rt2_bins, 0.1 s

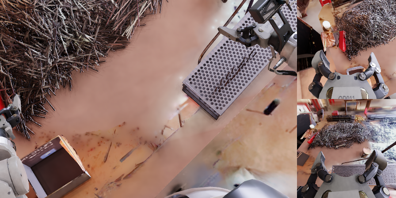R 458 -349 373, 93 26 -25, 26 -97 -2, 126. L 563 241 302, 83 -13 -55, -16 -99 -2, 126. Camera 149 62 1383, 22 -13 -97, -50 -86 0

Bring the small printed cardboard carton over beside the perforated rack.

0 128 128 128 128 128 128 0 120 129 122 130 140 130 32
